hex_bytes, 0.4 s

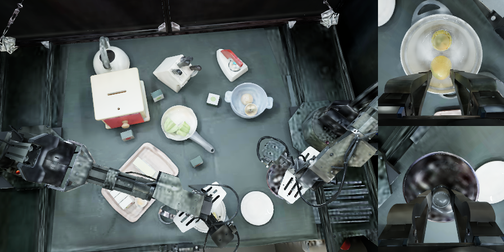R 284 808 70, 3 100 2, -62 3 -78, 25. L 28 853 -2, 10 99 -4, -76 5 -65, 27. Camera 909, -1 96 27, 100 1 0

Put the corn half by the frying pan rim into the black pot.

800800800800800800FFF7FE80780B800800800FFF
